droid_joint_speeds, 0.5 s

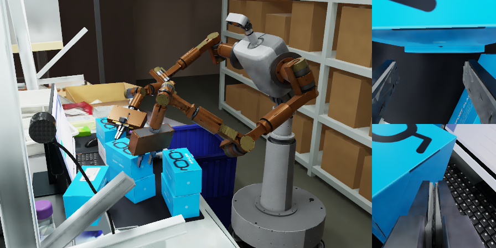R joints 8 90 53 -44 47 36 -25, 740 170 673, 56 68 -47, 82 -55 17, 0. L joints -10 61 -72 -64 -52 105 43, 683 411 657, 18 -30 -94, -94 -34 -7, 40. Camera 979 1677 1279, -32 -88 -34, -94 34 0

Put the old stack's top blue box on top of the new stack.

[0.03, 0.11, 0.08, 0.31, 0.15, -0.15, -0.30, 0.99, 0.01, 0.03, 0.01, 0.00, 0.02, -0.02, -0.01, 0.52]
